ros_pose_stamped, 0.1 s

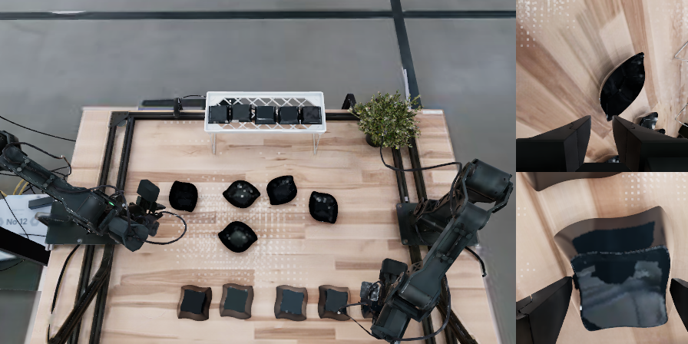R -215 -313 36, 0 0 -100, 96 -28 0, 68. L 20 282 69, 40 -51 -76, 70 -37 61, 21. Camera -303 10 1049, 41 0 -91, 0 -100 0
right_pose: {position: {x: -0.2154, y: -0.3131, z: 0.0363}, orientation: {x: 0.801, y: 0.599, z: -0.002, w: 0.001}}
right_gripper: {position: 0.0680}
left_pose: {position: {x: 0.0200, y: 0.2824, z: 0.0693}, orientation: {x: 0.826, y: 0.446, z: 0.059, w: 0.338}}
left_gripper: {position: 0.0210}

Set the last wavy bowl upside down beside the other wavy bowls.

right_pose: {position: {x: -0.2154, y: -0.3134, z: 0.0323}, orientation: {x: 0.801, y: 0.599, z: 0.000, w: 0.003}}
right_gripper: {position: 0.0798}
left_pose: {position: {x: 0.0200, y: 0.2822, z: 0.0695}, orientation: {x: 0.826, y: 0.446, z: 0.059, w: 0.338}}
left_gripper: {position: 0.0219}
